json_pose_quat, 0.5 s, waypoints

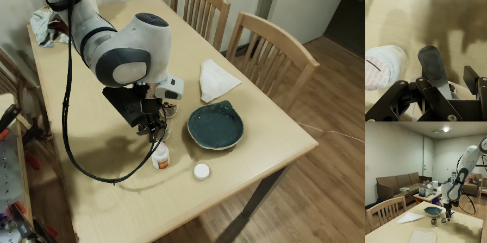R 465 -16 53, -18 -3 -98, -20 98 0, 52. Camera 356 -429 620, 31 55 -78, 87 -49 0
{"arm": {"position": [0.465, -0.016, 0.053], "rotation": [0.091, 0.100, -0.991, 0.009], "gripper": 0.052}}

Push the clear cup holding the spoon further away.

{"arm": {"position": [0.464, -0.017, 0.055], "rotation": [0.091, 0.102, -0.991, 0.007]}}
